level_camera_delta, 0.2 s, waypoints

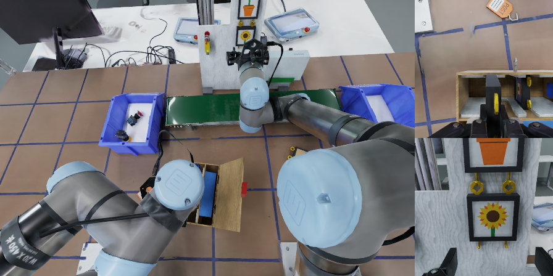R 116 533 613, 3 32 95, 100 0 -3, 87. L -100 600 61, -13 99 1, 14 0 99, 17. Camera 814, -5 91 41, 100 6 0

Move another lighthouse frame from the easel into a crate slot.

R500500500500500500501 L502511500499500499488
